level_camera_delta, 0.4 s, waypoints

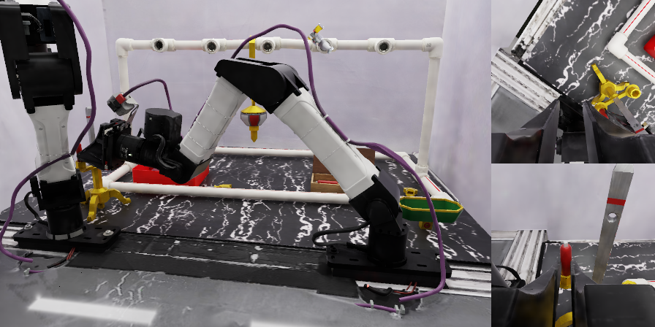R -357 229 776, -96 -18 21, 21 -1 98, 12. L -455 123 813, -28 83 49, 88 1 48, 29. Camera 383, 0 31 95, 100 0 0

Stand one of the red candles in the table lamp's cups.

R501500499499500500488 L500500500500500500501
